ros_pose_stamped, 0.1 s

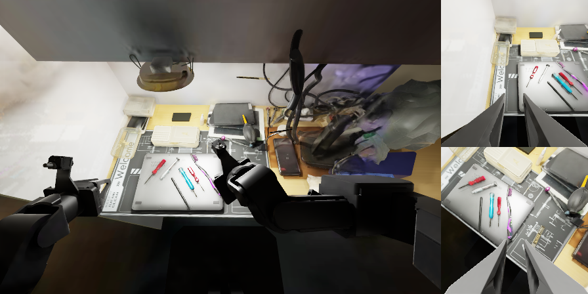R 378 11 147, 40 30 -86, 58 -81 -1, 29. L 353 336 172, 72 -1 -70, -1 -100 0, 30. Base. Camera 219 26 594, 50 0 -87, 0 -100 1
right_pose: {position: {x: 0.3779, y: 0.0107, z: 0.1475}, orientation: {x: -0.920, y: -0.292, z: -0.246, w: 0.085}}
right_gripper: {position: 0.0292}
left_pose: {position: {x: 0.3526, y: 0.3363, z: 0.1718}, orientation: {x: 0.921, y: -0.004, z: 0.389, w: 0.001}}
left_gripper: {position: 0.0296}
base: {forward: 0.0000, left: 0.0000, turn_left: 0.000}

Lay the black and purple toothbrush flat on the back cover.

right_pose: {position: {x: 0.3769, y: 0.0104, z: 0.1473}, orientation: {x: -0.920, y: -0.292, z: -0.246, w: 0.085}}
right_gripper: {position: 0.0298}
left_pose: {position: {x: 0.3528, y: 0.3363, z: 0.1719}, orientation: {x: 0.921, y: -0.005, z: 0.389, w: 0.001}}
